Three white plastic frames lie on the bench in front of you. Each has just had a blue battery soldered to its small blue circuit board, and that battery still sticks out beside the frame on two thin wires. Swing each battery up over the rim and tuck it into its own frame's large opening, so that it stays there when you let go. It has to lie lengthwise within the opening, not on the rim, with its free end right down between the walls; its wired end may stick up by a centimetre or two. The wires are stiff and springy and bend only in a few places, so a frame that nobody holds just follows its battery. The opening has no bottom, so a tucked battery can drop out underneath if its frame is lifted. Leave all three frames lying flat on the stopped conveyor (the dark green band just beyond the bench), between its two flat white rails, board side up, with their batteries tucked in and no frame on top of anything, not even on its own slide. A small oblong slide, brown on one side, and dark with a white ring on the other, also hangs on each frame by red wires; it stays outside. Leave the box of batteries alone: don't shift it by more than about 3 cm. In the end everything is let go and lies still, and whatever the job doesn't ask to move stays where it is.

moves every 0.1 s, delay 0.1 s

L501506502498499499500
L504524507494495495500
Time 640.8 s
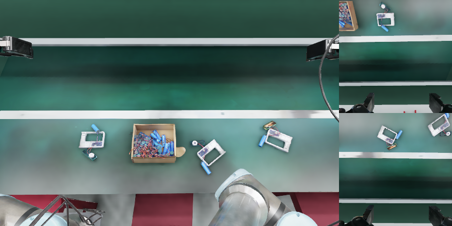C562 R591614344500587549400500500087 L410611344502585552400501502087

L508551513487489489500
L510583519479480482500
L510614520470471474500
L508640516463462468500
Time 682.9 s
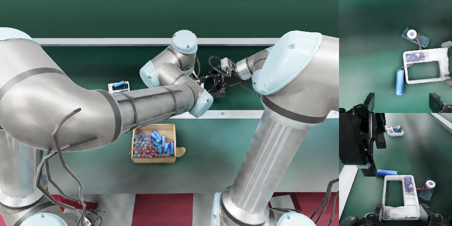C562 R533720392426567501504503600063 L511714381501600506599500486079

L499511499500504500462
L499511499500502500478
L499512500500501500487
L499513500500500500487
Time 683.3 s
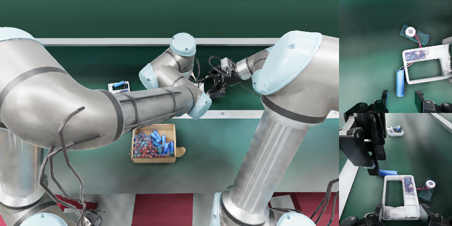C562 R533720392426567501504503600063 L511716381501600506598500482041

L499514500500500500494
L499515500
L499512500500500500492
L499510500500500500492
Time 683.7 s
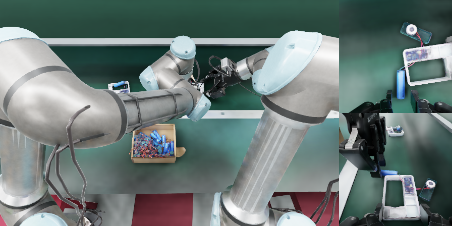C562 R533720392426567501504503600063 L510720381501600506598500482032

L499506500500500500470
L500504500500500500470
L500502500500500500473
L500501500500500500474
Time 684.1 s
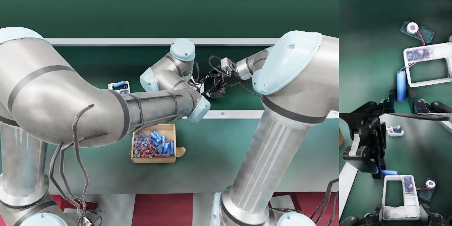C562 R533720392426567501504503600063 L510721381501600506598500482019

L500499500498499499487
L500498500496498498487
L501495500489495496487
L502492500483491495490
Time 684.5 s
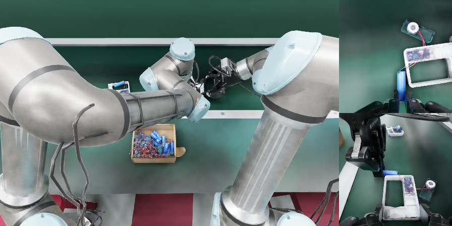C562 R533720392426567501504503600063 L510721381502600504598499482012

L503490500478488494490
L504488501474486494490
L505487502473484495490
L505486503472483496490
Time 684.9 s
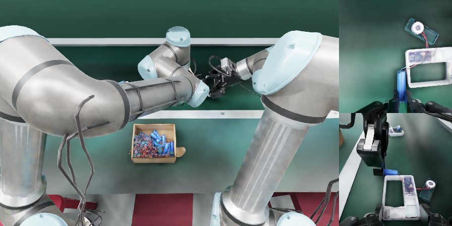C562 R533720392426567501504503600063 L511719381507599488599492492012

L505485504472482497490
L506485505472481498490
L506485506471482499490
L506485507471482499490
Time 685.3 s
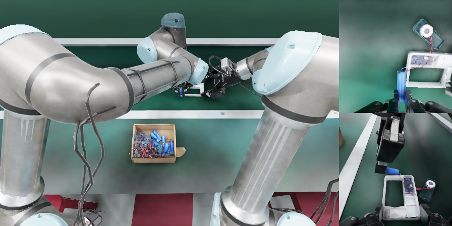C562 R533720392426567501504503600063 L512716382514593467599489508013

L505486508471483499490
L505486509470484499490
L505487510471483499490
L505488510471483499490
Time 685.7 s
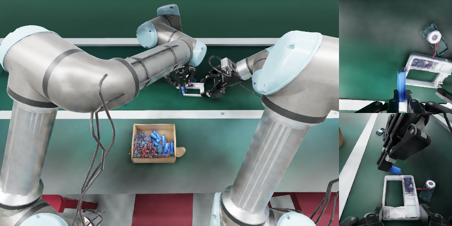C562 R533720392426567501504503600063 L514713384521583448596491525013

L505489510472481499490
L506490511473480499490
L506492510474478500490
L506493510476476501490
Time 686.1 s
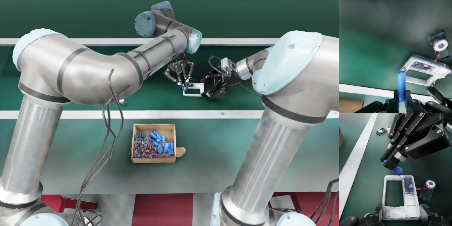C562 R533720392426567501504503600063 L515711386531568434591498541013

L507495509479474502490
L508496508482472504490
L509498505487471506490
L510499503490470509490
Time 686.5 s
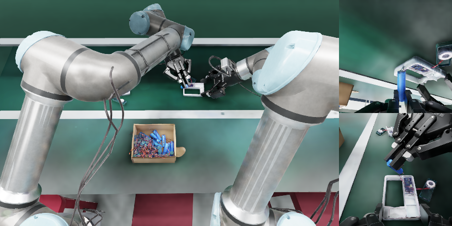C562 R533720392426567501504503600063 L517709388545556431581508559013

L511500500496471512490
L511500499499471514490
L512502498502473517490
L513503497504474520490
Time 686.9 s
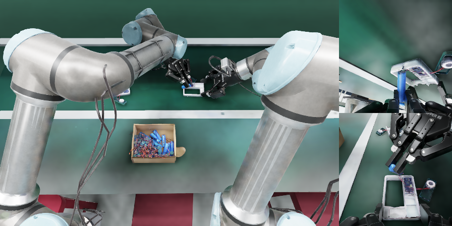C562 R533720392426567501504503600063 L520710389556558440563518576012

L513504497506476522490
L513505498507477524490
L512505499508479525490
L512506499508480526490
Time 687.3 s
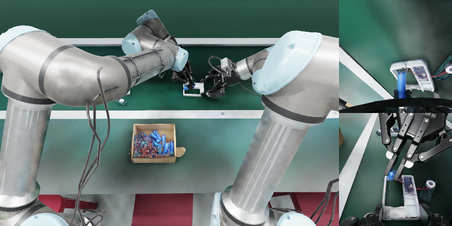C562 R532720392426567501504503600063 L523711388555570454543524587012

L510507500510482526490
L509507501511483527490
L508508501512485527490
L506508501513486528490
